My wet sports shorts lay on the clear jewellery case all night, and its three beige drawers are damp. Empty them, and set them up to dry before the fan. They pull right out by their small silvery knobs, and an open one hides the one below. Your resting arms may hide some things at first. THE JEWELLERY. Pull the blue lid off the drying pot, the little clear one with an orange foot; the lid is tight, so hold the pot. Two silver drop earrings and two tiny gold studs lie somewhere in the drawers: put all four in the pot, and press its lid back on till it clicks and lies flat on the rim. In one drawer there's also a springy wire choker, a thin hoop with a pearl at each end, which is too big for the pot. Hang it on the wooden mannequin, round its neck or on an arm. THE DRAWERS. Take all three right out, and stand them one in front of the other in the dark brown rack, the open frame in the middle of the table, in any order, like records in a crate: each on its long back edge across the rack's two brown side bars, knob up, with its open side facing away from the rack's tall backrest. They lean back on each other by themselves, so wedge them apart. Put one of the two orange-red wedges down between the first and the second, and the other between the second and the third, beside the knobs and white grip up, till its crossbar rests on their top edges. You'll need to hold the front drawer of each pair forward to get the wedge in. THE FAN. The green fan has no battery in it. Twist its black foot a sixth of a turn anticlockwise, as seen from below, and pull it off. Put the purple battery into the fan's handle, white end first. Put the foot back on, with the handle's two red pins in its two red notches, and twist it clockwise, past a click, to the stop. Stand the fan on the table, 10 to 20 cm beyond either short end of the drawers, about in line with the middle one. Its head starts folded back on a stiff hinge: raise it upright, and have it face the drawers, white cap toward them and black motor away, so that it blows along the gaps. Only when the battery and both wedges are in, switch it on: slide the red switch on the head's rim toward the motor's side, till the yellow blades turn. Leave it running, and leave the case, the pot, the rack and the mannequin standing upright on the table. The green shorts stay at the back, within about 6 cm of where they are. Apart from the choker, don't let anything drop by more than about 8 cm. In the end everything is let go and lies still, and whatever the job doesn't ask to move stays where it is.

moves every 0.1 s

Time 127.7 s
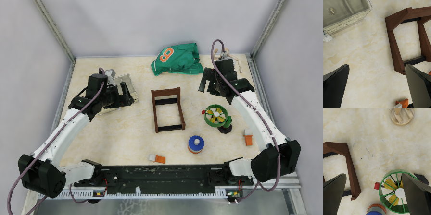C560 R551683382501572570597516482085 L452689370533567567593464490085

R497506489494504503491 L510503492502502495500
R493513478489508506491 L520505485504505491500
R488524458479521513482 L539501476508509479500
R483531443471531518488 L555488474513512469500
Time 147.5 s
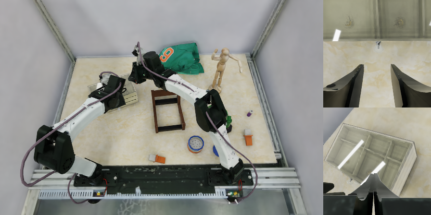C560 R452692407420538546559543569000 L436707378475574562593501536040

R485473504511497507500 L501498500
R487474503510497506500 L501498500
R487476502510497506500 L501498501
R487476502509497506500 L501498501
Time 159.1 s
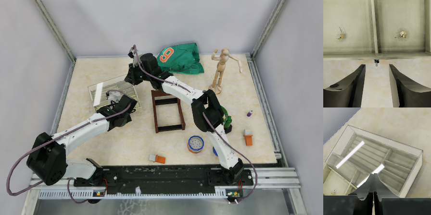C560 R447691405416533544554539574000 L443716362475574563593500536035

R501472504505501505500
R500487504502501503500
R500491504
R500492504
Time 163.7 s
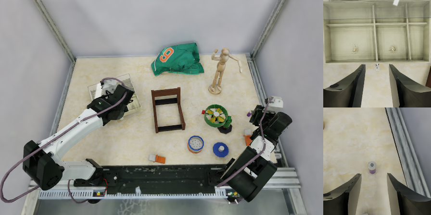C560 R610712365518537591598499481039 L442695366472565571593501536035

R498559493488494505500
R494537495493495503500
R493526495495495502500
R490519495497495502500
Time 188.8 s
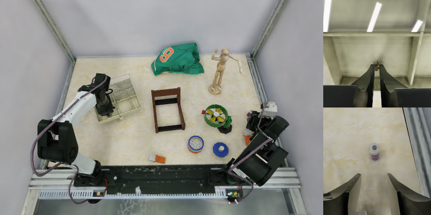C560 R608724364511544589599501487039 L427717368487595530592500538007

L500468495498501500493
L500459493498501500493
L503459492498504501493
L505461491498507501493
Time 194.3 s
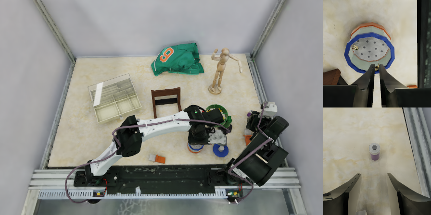C560 R608724364511544589599501487039 L534722328527596491479497402007

L514502499503499492493
L514502501503499492493
L511502501502498493493
L509502501502498495493
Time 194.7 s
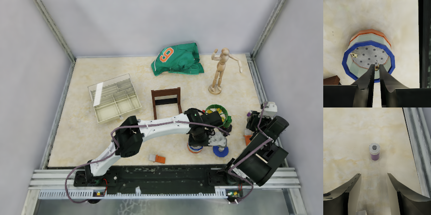C560 R608724364511544589599501487039 L535726327530595492478498402007

L507502501502498496493
L507501501502498497493
L505502500501499497493
L504501500
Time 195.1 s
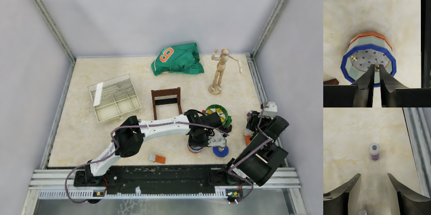C560 R608724364511544589599501487039 L535728327530595492478499402007

L504500499
L505497500501499497493
L506495500501499497493
L506495500501499497493
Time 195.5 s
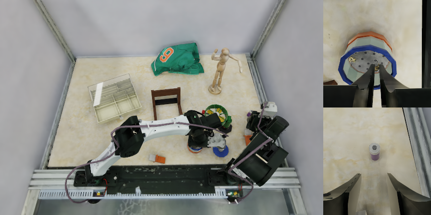C560 R608724364511544589599501487039 L535729327530595492478498402007

L505495500501499497514
L505495500501499498510
L504495500501499498509
L502497500
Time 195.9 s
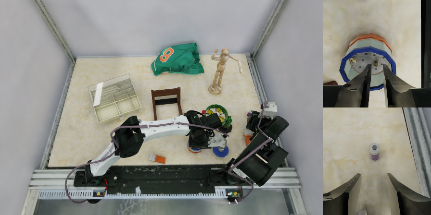C560 R608724364511544589599501487039 L536728327532595492479499402017

L502497501
L501498501
hold
hold
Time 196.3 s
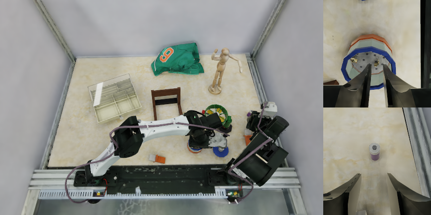C560 R608724364511544589599501487039 L536727327533594493479500402017

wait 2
L500495500
L500489500
L498483500500500501500
L496478499499500502500
L493472498499500503500
L491468497498500504500
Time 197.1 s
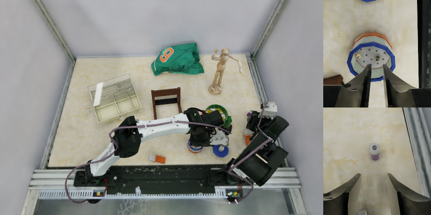C560 R608724364511544589599501487039 L537721327533594494479501402017

L486468501499499505500
L481470505500498506500
L459481516502493511500
L439487528504489516500
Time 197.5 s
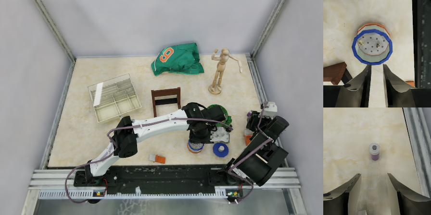C560 R608724364511544589599501487039 L534713328531595496481502402017

L423487537506486519500
L415488542508484521500
L414491540507484521506
L416494536506485521506
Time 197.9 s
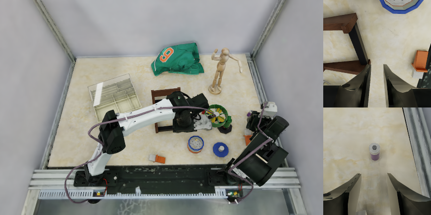C560 R608724364511544589599501487039 L512707341517598507496508400020

L417495534504486520506
L417495534504486519500
L416494533504485518500
L415493531505486518500
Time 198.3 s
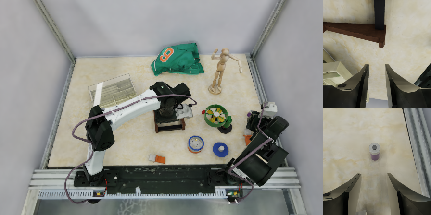C560 R608724364511544589599501487039 L490705352502599514512513402023

L419495529502487517500
L421497528500488515500
L426506526492488510500
L428515522485489505500
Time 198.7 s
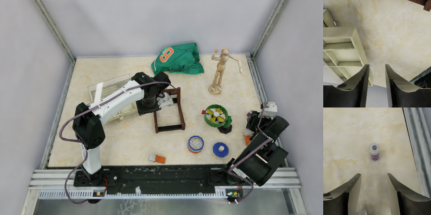C560 R608724364511544589599501487039 L468703363492598515528517405023

L437518517484489503500
L447519511484490501500
L470516501486496502500
L487514493488500502500
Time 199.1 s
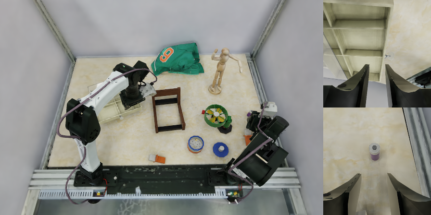C560 R608724364511544589599501487039 L452704371491599509541512410023

L496514489489503502500
L498514490489503502500
L497514490490503503500
L497514490490502503500
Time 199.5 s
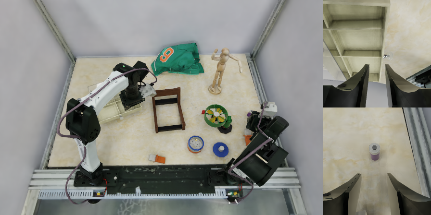C560 R608724364511544589599501487039 L452705370491599506540509409023

L497512492491502503500
L497508494494501502500
L498503496497500501500
L498500498
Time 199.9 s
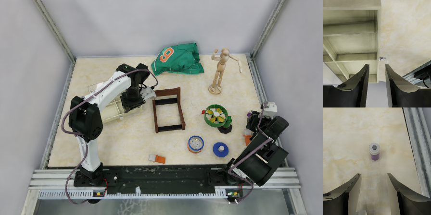C560 R608724364511544589599501487039 L452708368489599500538504408023

hold
hold
hold
hold
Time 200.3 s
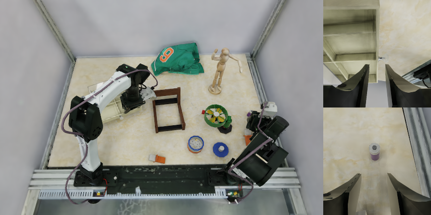C560 R608724364511544589599501487039 L451708368489599499538503408023

L500498501
L500498501
L501498501
L500505501
L499511501
L499515501
L502510504503500498500
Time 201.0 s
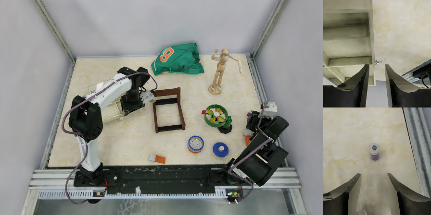C560 R608724364511544589599501487039 L450712366487599496538501407023

L503507507504500498500
L503506508505500497500
L502507507504500498500
L502507506504500498500
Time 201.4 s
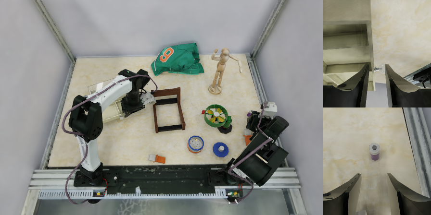C560 R608724364511544589599501487039 L450715366487599496538501407023

L502506508505501497500
L502506508505501497500
L502503507504501498500
L503499508505500498500
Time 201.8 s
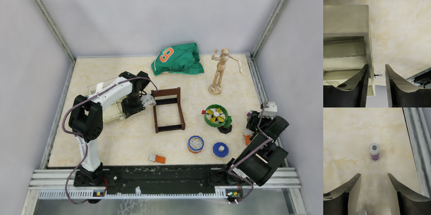C560 R608724364511544589599501487039 L450718365488599497537502407023

L502496508504500498500
L502496507504500498500
L502496507504500498500
L502496507504500498500
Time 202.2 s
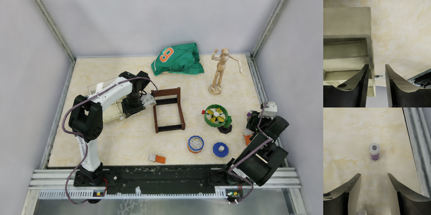C560 R608724364511544589599501487039 L451718366488599498538502407023

L501496506503500498500
L500496505
L500497503
L501499502
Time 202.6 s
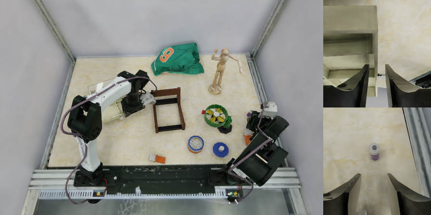C560 R608724364511544589599501487039 L451717367490599500538504407023

L501499501
hold
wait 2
L501499501501500500476
L501499501501500500476
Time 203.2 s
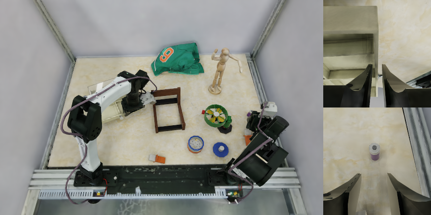C560 R608724364511544589599501487039 L451717367490599500537504407009

L501499501501500500486
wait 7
L501499498499499500497
L502498495
L502497493
L502496490498499499497
L503496491
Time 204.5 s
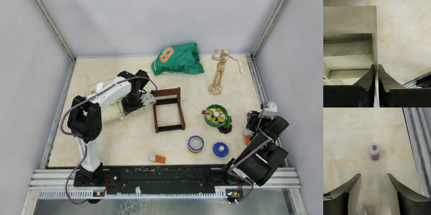C560 R608724364511544589599501487039 L451717367490600500537504407003

L502496491
L501497491
L501497492
L501497492
L501497492
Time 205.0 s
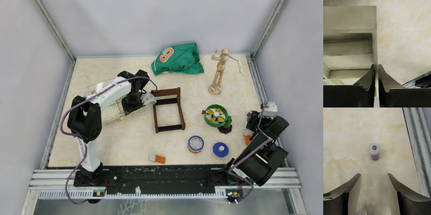C560 R608724364511544589599501487039 L451717367491600500538503408003

L500497492
L499498494
L498499497
L498500499
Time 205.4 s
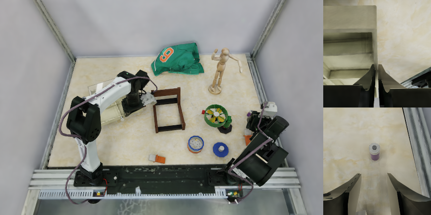C560 R608724364511544589599501487039 L452716365492600498539501408003

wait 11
L501501497
L502501492
L504500488500499501497
L506500487500497500497
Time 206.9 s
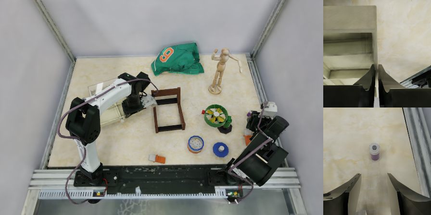C560 R608724364511544589599501487039 L452716362491600498537501407003

L507500487500497500497
L507500487500496500497
L506500491500497499497
L505500492500497499497
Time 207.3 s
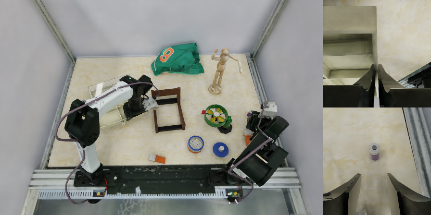C560 R608724364511544589599501487039 L454716359491600498537502407003

L505500492500497499497
L506500491500497499497
L506500491
L506500491500498499497
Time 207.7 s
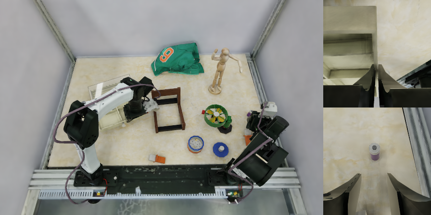C560 R608724364511544589599501487039 L455716356490600498537502407003

L506501491
L505502494
L504503496
L503503499
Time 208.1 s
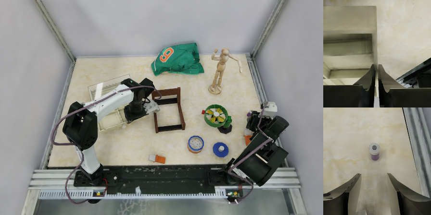C560 R608724364511544589599501487039 L455716355490600498537502407003

L503503499
L503503500
L503503500
L503503500
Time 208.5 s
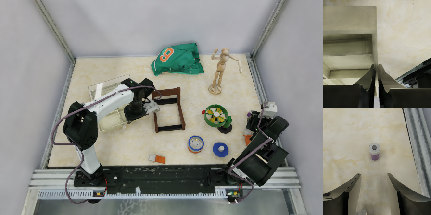C560 R608724364511544589599501487039 L455716354490600499538502408003

L503503500
L502503499
L502502499
L502502499
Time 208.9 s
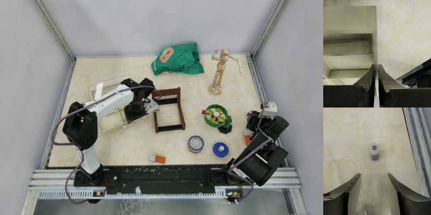C560 R608724364511544589599501487039 L456716355491600499539503408003

L501502499
L501502499
L500502499
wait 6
L502492493
L505482486
L509471480501498500497
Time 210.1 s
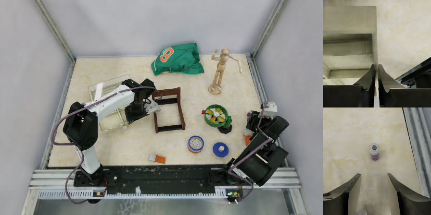C560 R608724364511544589599501487039 L457715353490600498538502408003

L511460475502494499497
L515451491512484494497
L518446505522476489497
L520445521530469484497
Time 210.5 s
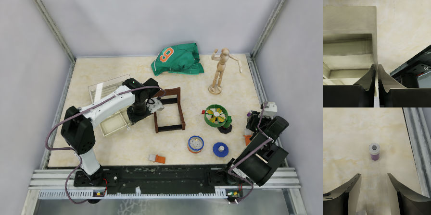C560 R608724364511544589599501487039 L462706350495600505549506413003

L522445533535465481497
L525446541537464478497
L528445545538464475497
L528443546537464472497
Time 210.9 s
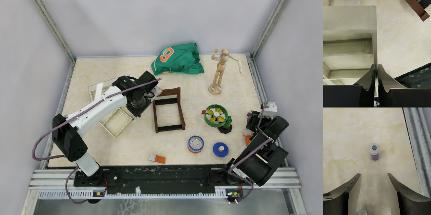C560 R608724364511544589599501487039 L468696357505595531575517436003

L529440547537464469497
L529437548536464467497
L529434549536464465497
L528434548535464462497
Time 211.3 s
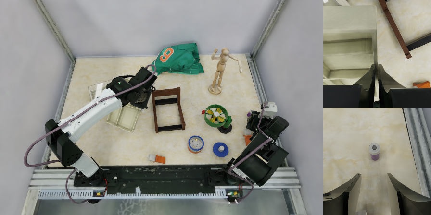C560 R608724364511544589599501487039 L475686366512582556594509467003

L527432547535464460497
L526433544533465458497
L524437541531465456497
L522443537528466454497
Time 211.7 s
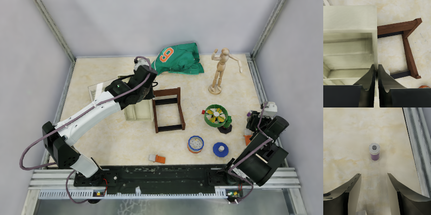C560 R608724364511544589599501487039 L482677376514563577598483496003

L520445534526467452497
L519447530525468450497
L518446528524469448497
L517449525523470445497
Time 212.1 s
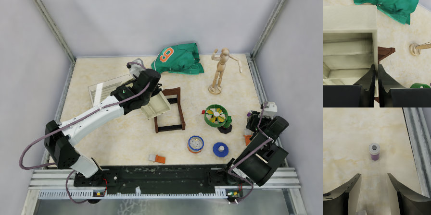C560 R608724364511544589599501487039 L489674382510547588584449517003

L516452523522471444497
L514457521522472443497
L513460519521473443497
L511466517521476444497
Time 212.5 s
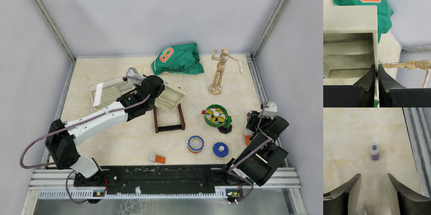C560 R608724364511544589599501487039 L493672385506533594550417526003

L510471516520478445497
L509482513517482452497
L509488510516486458497
L507495508513489467497
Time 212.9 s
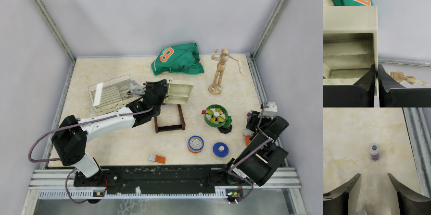C560 R608724364511544589599501487039 L497678388501524597517404524003

L504501507512492474497
L501507507509494480497
L500512506508495484497
L499514506506496488497
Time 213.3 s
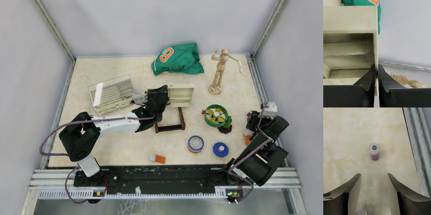C560 R608724364512544589599501486039 L498690388500524597507403524003

L498514506505496491497
L498500506506496491497
L499486506507496490497
L500479506507497491497
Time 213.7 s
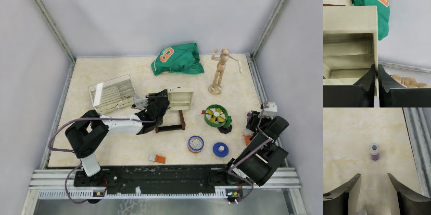C560 R608724364512544589599501486039 L498697388500525597507403525003

L499479505507497492497
L499479505507497492497
L499479505507497492497
L498481505506497493497
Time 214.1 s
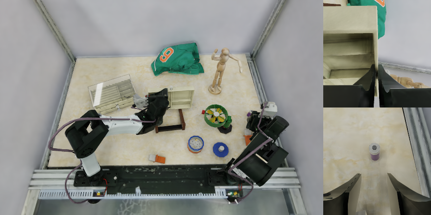C560 R608724364512544589599501486039 L498695388500522598503403522003

L498485504505498494497
L499489502503498496497
L500493501502499497497
L500496500
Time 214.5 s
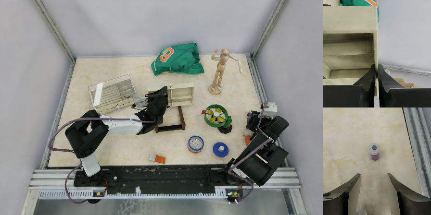C560 R608724364512544589599501486039 L497692389499519598499402519003

L500498500
hold
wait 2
R501503507 L501507502498501500497
R502507515 L501514503497501500497
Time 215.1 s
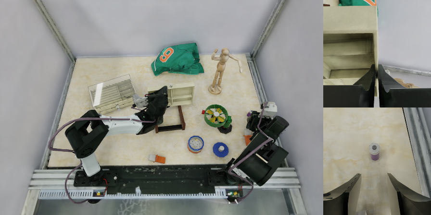C560 R608725364511545589599502486039 L497692389498518598498402518003

R506507520501502499500 L501518504496501500497
R508502524502502498500 L502521504496501500497
R513493524505504496500 L503522504496502500497
R513488521506504496500 L503518502496502501497
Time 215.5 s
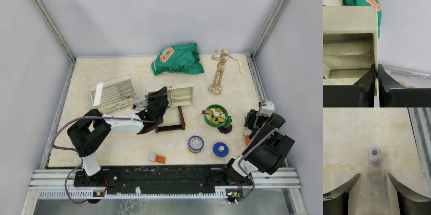C560 R609729368511547588599502486039 L497695390498520598497402520003

R509491518505502497500 L503515501497502501497
R505494516503501498500 L503513500498502501497
R503497516 L503514500498502501497
R502498515502500499500 L503515499498502501497
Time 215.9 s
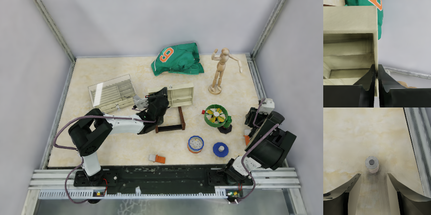C560 R610730371512546588599502485039 L497696390498521598496402521003

R502499514502499499500 L502515499498502501497
R503498513 L502514499498502501497
R502496511 L502512499498502501497
R502494509 L503511499498502501497
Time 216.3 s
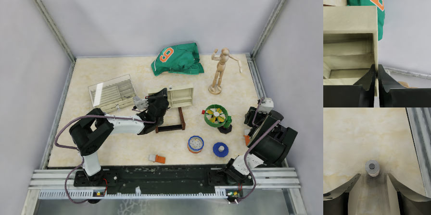C560 R610731372511546588599502486039 L497698390498521598496402521003

R502493508 L503510499498502501497
R502494507 L503510499498502502497
R502494507502500499460 L503510499498502502537
R501495507501500499460 L502509499498502502537
